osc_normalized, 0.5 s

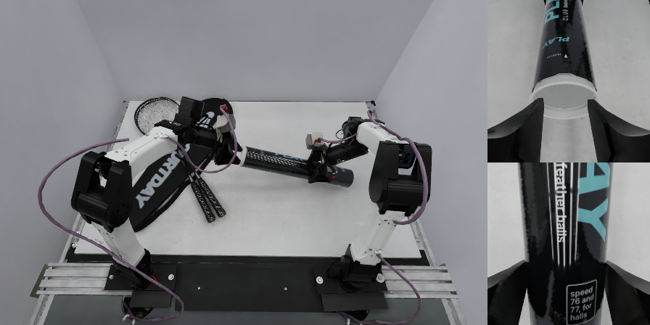R 331 -222 89, 0 80 -60, 100 1 1, 68. L 335 22 185, -2 -94 -35, -100 0 5, 47. Camera -163 -7 854, 57 1 -82, 1 -100 -1

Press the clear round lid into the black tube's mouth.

[0.004, 0.003, 0.004, 0.000, 0.000, 0.000, 0.07, -0.002, -0.002, 0.001, 0.003, -0.002, 0.000, -0.38]
